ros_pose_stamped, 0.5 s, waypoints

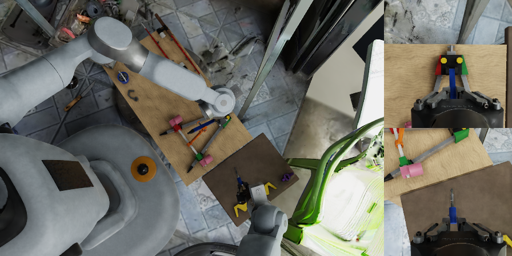R 460 -259 218, 12 40 -91, 95 -33 -2, 13. L 527 -3 243, 7 1 -100, 2 -100 -1, 12. Camera 279 -181 1424, 13 17 -98, 81 -58 0
right_pose: {position: {x: 0.4603, y: -0.2586, z: 0.2176}, orientation: {x: -0.796, y: -0.566, z: -0.170, w: 0.132}}
right_gripper: {position: 0.0133}
left_pose: {position: {x: 0.5265, y: -0.0025, z: 0.2434}, orientation: {x: -0.999, y: -0.009, z: -0.033, w: 0.004}}
left_gripper: {position: 0.0118}

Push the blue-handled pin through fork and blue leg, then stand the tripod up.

right_pose: {position: {x: 0.4998, y: -0.2001, z: 0.2307}, orientation: {x: -0.752, y: -0.616, z: -0.176, w: 0.154}}
right_gripper: {position: 0.0000}
left_pose: {position: {x: 0.5249, y: -0.0031, z: 0.2423}, orientation: {x: -0.999, y: -0.009, z: -0.031, w: 0.003}}
left_gripper: {position: 0.0000}
